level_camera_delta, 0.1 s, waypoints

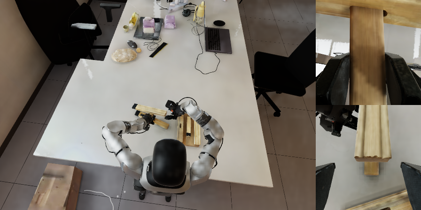R 80 874 472, -54 81 22, 41 3 91, 58. L -6 998 521, 43 62 65, -89 17 42, 26. Camera 1057, 2 86 52, 100 -3 0

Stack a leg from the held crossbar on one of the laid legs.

R477515517503499506499 L498506496499499501474
